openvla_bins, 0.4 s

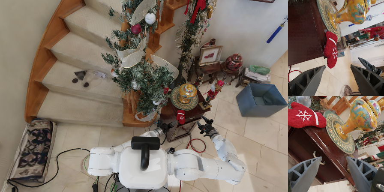R 475 200 1437, -29 -53 80, 49 -80 -35, 50. L 243 225 1417, 76 -33 56, 45 -35 -82, 49. Camera 1382, 1 -52 -85

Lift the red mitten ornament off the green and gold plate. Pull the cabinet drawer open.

125 136 149 129 154 96 115 156 135 150 102 131 116 129
